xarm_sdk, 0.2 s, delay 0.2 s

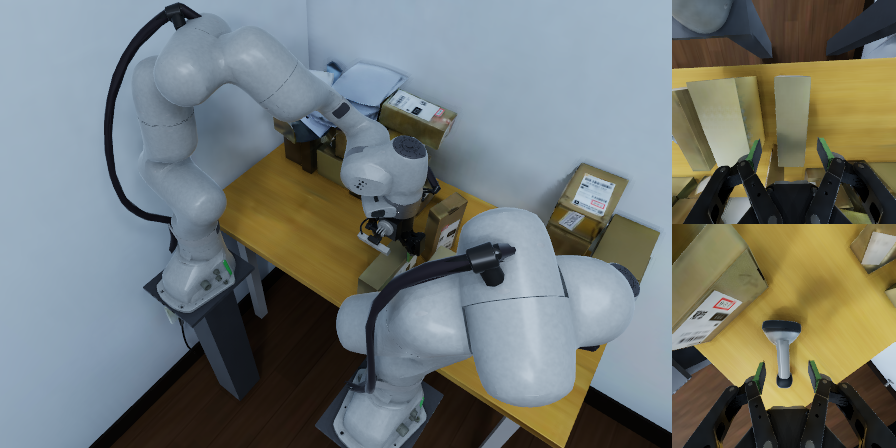R 311 -514 97, 15 18 -97, 78 -63 0, 70. L 264 -128 163, 0 0 -100, 0 100 0, 88. Camera -408 -445 1113, 52 39 -76, 60 -80 0
right.set_servo_cartesian([311.2, -513.7, 96.6, 179.7, -13.4, 51.2])
right.set_gripper_position(680)
left.set_servo_cartesian([264.2, -127.9, 162.9, 180.0, -0.1, -179.9])
left.set_gripper_position(850)

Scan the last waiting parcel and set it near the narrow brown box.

right.set_servo_cartesian([308.5, -507.0, 97.3, 180.2, -14.2, 51.5])
right.set_gripper_position(682)
left.set_servo_cartesian([264.4, -125.3, 166.9, 179.7, 0.4, -180.0])
